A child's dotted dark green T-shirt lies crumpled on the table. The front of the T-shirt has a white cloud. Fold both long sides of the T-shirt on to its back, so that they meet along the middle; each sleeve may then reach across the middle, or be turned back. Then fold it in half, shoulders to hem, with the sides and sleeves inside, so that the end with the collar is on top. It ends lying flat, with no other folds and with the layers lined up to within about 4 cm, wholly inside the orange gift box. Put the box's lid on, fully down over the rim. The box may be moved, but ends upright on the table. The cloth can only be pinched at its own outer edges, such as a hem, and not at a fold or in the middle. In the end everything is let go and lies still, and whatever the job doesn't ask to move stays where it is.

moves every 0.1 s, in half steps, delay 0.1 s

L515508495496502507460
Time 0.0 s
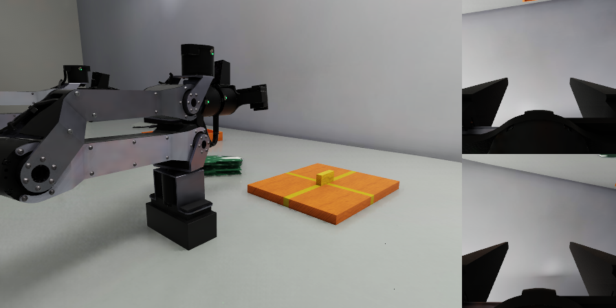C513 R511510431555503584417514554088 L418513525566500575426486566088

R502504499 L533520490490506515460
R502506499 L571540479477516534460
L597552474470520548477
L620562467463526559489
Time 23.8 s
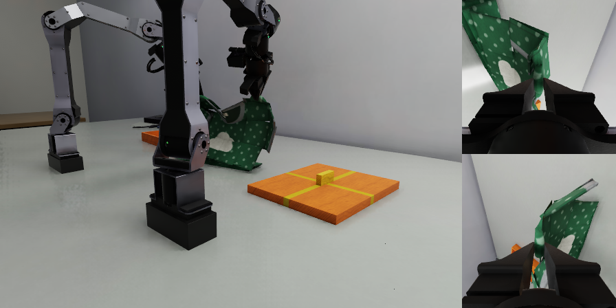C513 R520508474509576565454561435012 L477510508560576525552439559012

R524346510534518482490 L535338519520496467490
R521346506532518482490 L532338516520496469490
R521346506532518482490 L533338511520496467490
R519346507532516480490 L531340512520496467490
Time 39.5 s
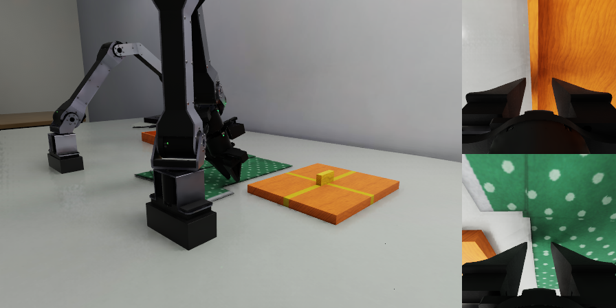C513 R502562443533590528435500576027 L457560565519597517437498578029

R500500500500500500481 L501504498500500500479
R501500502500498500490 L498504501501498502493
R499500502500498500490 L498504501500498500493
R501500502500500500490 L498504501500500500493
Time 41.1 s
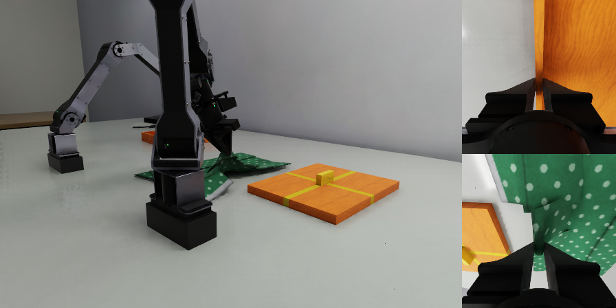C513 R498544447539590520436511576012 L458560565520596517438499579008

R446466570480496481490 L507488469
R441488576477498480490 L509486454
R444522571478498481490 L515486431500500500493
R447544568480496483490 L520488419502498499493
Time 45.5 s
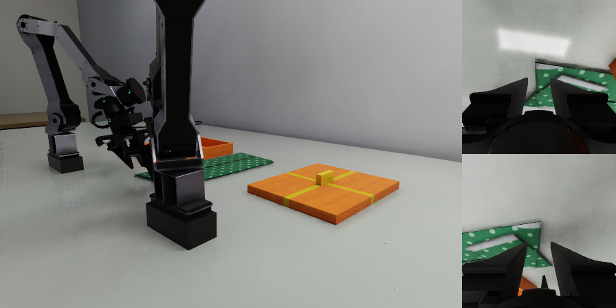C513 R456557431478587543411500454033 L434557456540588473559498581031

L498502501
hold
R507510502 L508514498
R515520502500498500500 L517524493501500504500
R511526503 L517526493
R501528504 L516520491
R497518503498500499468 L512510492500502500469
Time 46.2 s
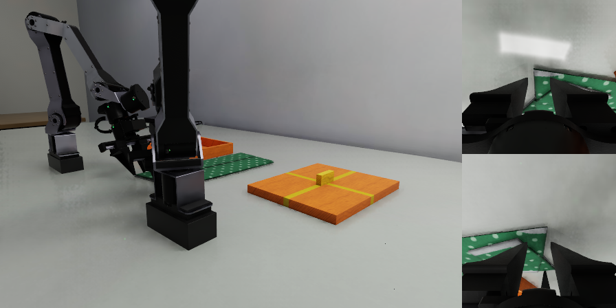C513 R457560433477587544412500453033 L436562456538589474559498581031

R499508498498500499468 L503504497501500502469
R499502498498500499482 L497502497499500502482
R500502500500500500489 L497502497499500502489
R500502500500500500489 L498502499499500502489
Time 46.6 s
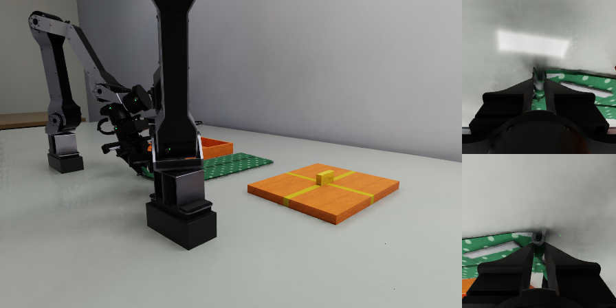C513 R457561433477587544412500453012 L438562455540588474559497581012

R499502498499502498489 L498502499499500502489
hold
hold
hold
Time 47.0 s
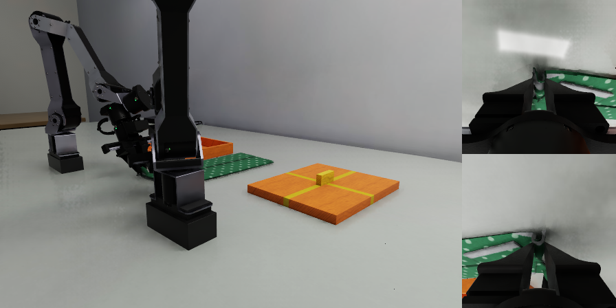C513 R457561433478587544412501453012 L438562455539588474559498581012

hold
R508486506 L506486507502502499490
R517470516499498496490 L515472514504502499490
R536432537499500490490 L539434534510502497490
R549400561502500487490 L563402550515502494490
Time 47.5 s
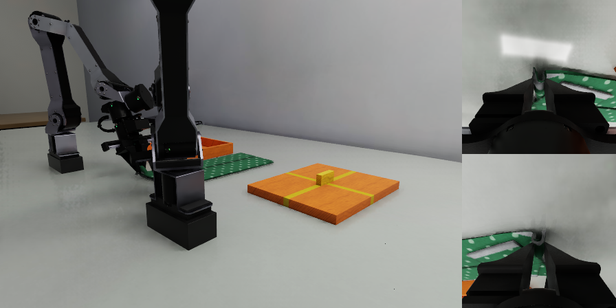C513 R459559433479589540412501452012 L438560457535590475561499579012

R559378574506502486490 L580378558516502491490
R562372578508502483490 L582372559517502489490
R565370579509500481490 L583372563519502486490
R567372578510498478490 L584372565523504485490
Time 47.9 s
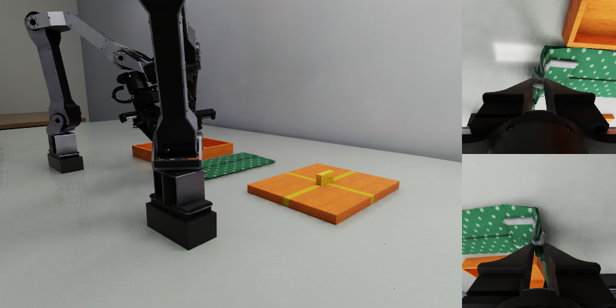C513 R470539444488591540414511451012 L449540467536592483564489576012

R571376579513498473490 L582378568526502482490
R573378579518496470490 L583378569529502477490
R574382580523492466490 L582382572533502471490
R578382579526492461490 L582382572537502468490
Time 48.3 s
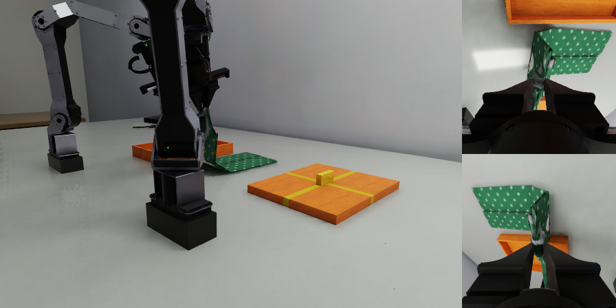C513 R483517458504588547420531449012 L464518480544590499564469571012

R577384577526492461490 L579384571538502468490
R577384577526492461490 L579386571538502468490
R579384577527492459490 L580386572538502466490
R579382577529492458490 L580384572538502466490
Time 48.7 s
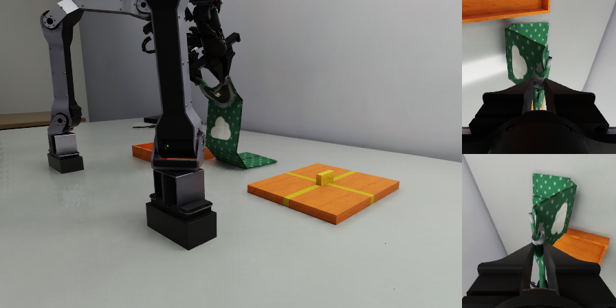C513 R498497472523577560436558449012 L478499494560578520558441557012

R576382576530492460490 L578382573538502466490
R576382576530492460490 L575380572538502466490
R564380577530492460490 L563380573537502464490
R552378578532494461490 L551380575537502462490
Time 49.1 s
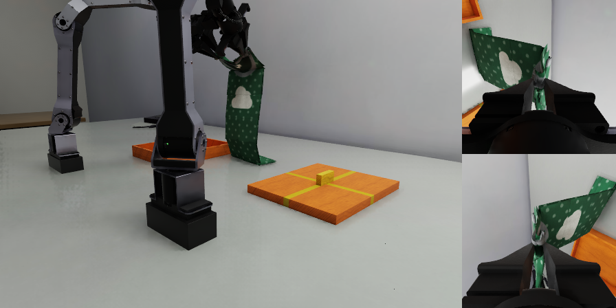C513 R512477486537557573460581457012 L492478508574557536546419537012

R522378583537498464490 L520380582534500461490
R496380587540500465490 L496382585534498459490
R461410587531498472490 L467412585526496467490
R445436583523498481490 L446436580518498476490
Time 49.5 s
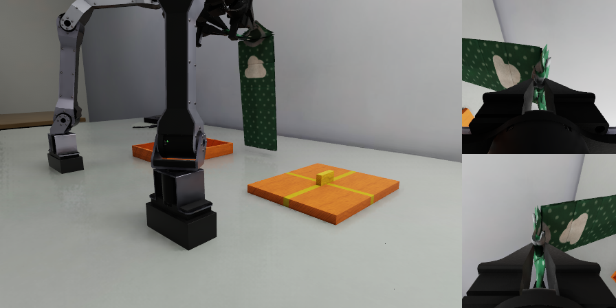C513 R517457502549529582482596477012 L497459524584529545525404516012

R433466578514496490490 L433466576510498485490
R429480577510496493490 L428482573507498490490
R426486576509498495490 L425488572506498492490
R424488576507498496490 L423490573506498492490
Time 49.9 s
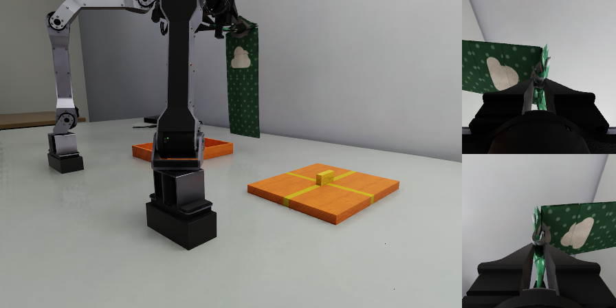C513 R505452517550519585489598485012 L485454540586520546517402511012

R427490570507498496490 L429490569506496492490
R432488566508498498490 L433488563507496494490
R453486545508498498490 L453488545507498494490
R469484528508498498490 L467486529507498494490
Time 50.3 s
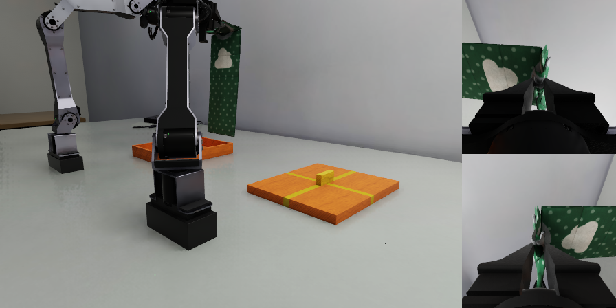C513 R492453531550516585491599487012 L472454553586517548514401510012

R486484510 L484486509505500496490
R494482502 L492486502506500498490
R499482496 L497486497
R498484494 L498488499
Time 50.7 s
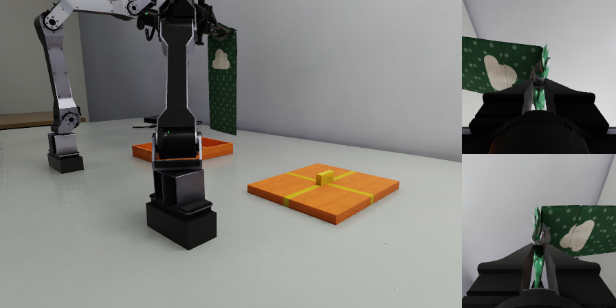C513 R489453534550515586492599487012 L469454556586516548513401509012

R499484496 L498490499
R499484496 L498488499
R499488496 L498490499
R499492496 L498494499
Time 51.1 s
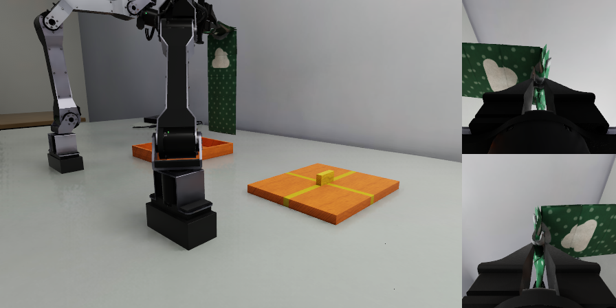C513 R489452534550514586492599488012 L469454556586515548513401508012

R498494499 L498496501
hold
hold
hold
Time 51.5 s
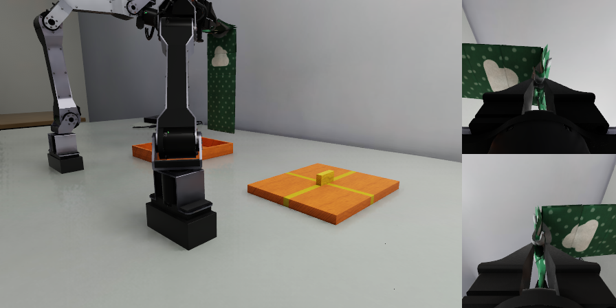C513 R489451533549513586492599490012 L469453556586514548512401507012

hold
hold
hold
hold
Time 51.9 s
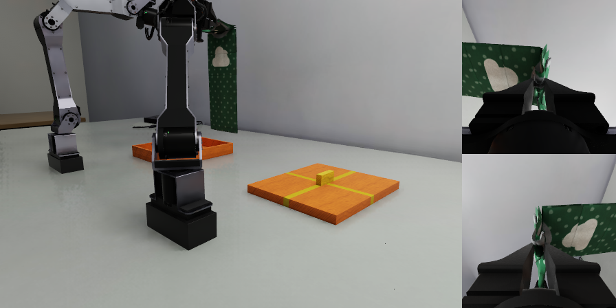C513 R489451533549513586492599489012 L469453556586514548512401507012

hold
hold
hold
hold
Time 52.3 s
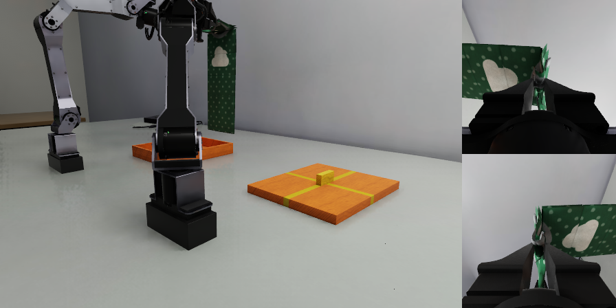C513 R489451533549513586492599489012 L469453556586514548512401507012

hold
hold
hold
hold
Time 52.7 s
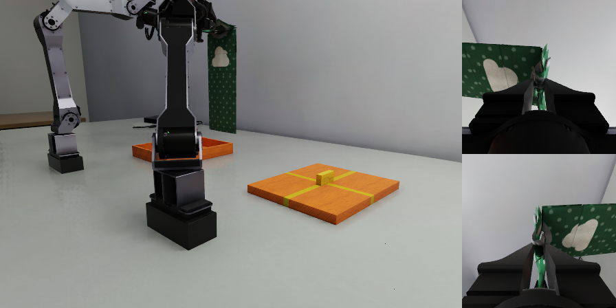C513 R489451533549513586492599489012 L469453556586514548512401507012

hold
hold
hold
hold
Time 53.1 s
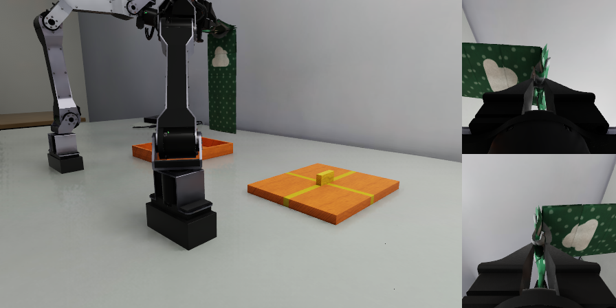C513 R489451533549513586492599489012 L469453556586514548512401507012

hold
hold
hold
hold
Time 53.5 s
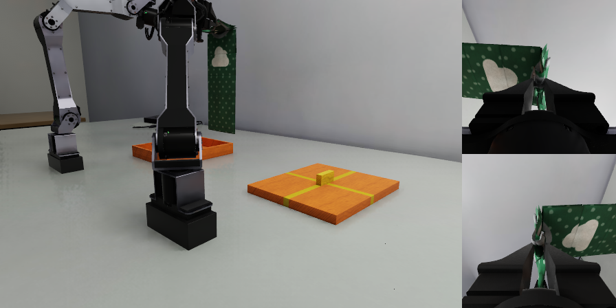C513 R489451533549513586492599489012 L469453556586514548512401507012

hold
hold
hold
hold
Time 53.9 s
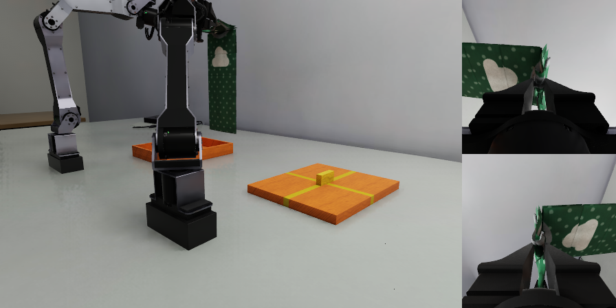C513 R489451533549513586492599489012 L469453556586514548512401507012

hold
hold
R496508493495500504490 L494508493497500503490
R490516486492500509490 L488516487492500507490
R470526469486500517490 L468526470486500515490
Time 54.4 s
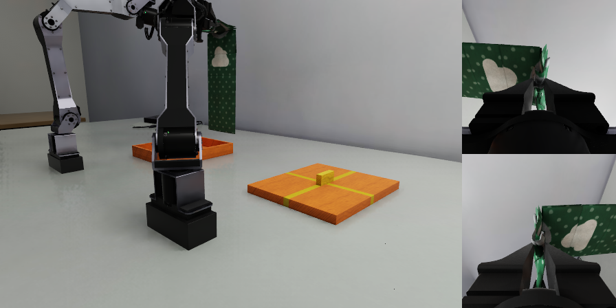C513 R488452533549515586491599487012 L469453555586515548513401508012

R455532455483500520490 L454536455481498520490
R436520438482500518490 L436526438480498518490
R428512425484500515490 L426514426484500515490
R426514424484500517490 L423518423482500518490
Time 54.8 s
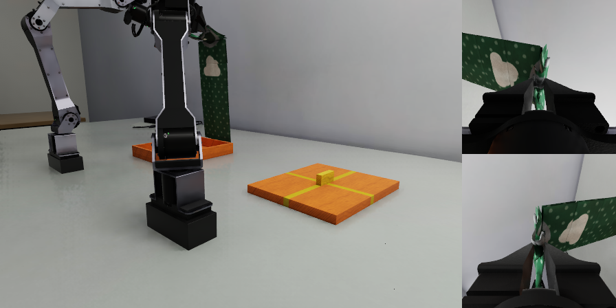C513 R478458524546531583479595476012 L459459546583531546525405519012

R428524425481500520490 L426526424479500521490
R435556434471500527490 L432558432471500529490
R441578440466500533490 L436580439465498535490
R449596446459500539490 L442596444458498542490
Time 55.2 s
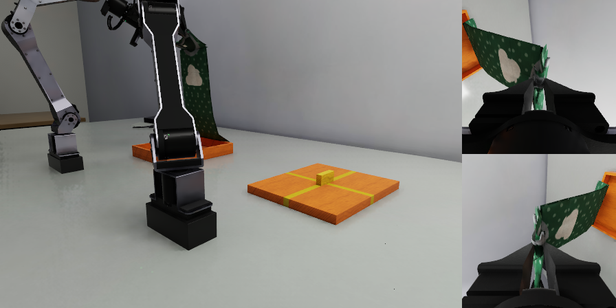C513 R464465509539552576462584462012 L444466531577551539540415533012

R449606448453500545490 L444606445453498547490
R452606450451500546490 L445608447450498550490
R454606451451500548490 L447610449449500553490
R456606448455502545490 L445608449452498550490
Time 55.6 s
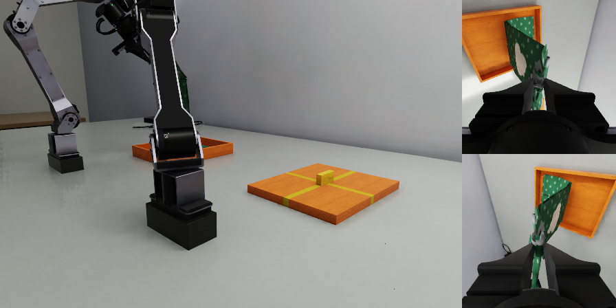C513 R451486499514582556441552438012 L433486520555581518562445556012

R459608445455504538490 L442608446455498546490
R455606440458502535490 L439608443459498543490
R456604442460502535490 L439606443460498541490
R475592457467502529490 L455592459466498535490
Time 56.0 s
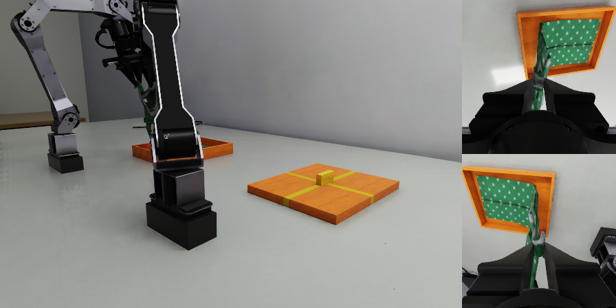C513 R440506488488595529432514428012 L422506510529595493573482566012

R491580476473504521490 L470578476473498529490
R523552508484504511490 L504552507484498517490
R543534533493504504490 L530534531492498509490
R573514564503504495490 L562512563503498497490
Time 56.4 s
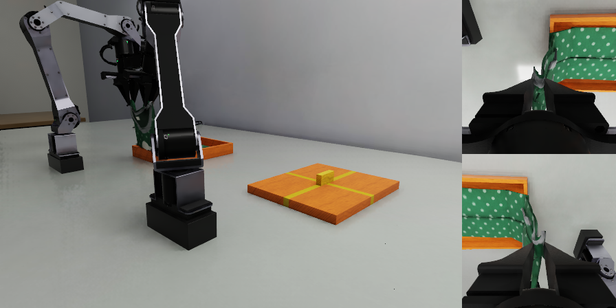C513 R439518486476596516431495427012 L419519507514597478574505567012

R586498581510502491490 L582498580510500491490
R593502589513504488490 L589502591513500486490
R593512589514504485490 L589514589514500485490
R582538580514502485490 L578536579513498488490
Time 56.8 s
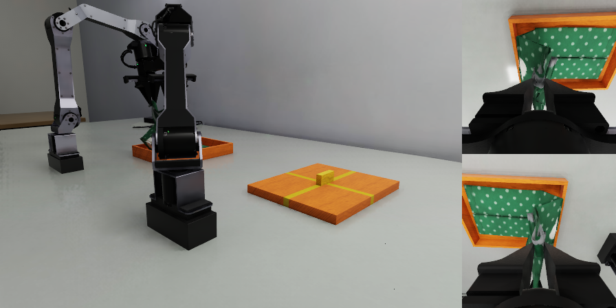C513 R455519501482596522431504427012 L434520521520597485574495567012

R575554572513504488490 L569554571513498488490
R560562555508502491490 L554564557508498493490
R551564545505502494490 L543564546505500496490
R542560536503502495490 L531560535
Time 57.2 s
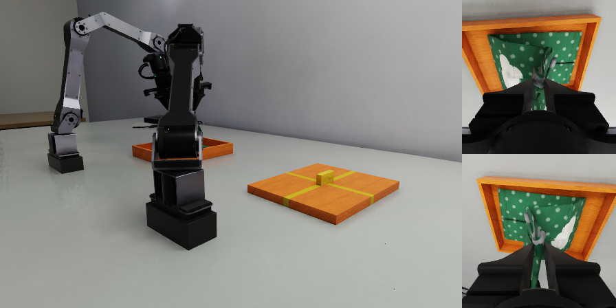C513 R467529513490595529432514428012 L448530534529595493573483566012

R540554530 L526556532502500499490
R531538522 L517540522
R523526516501502498490 L511528516
R515512508 L504514507
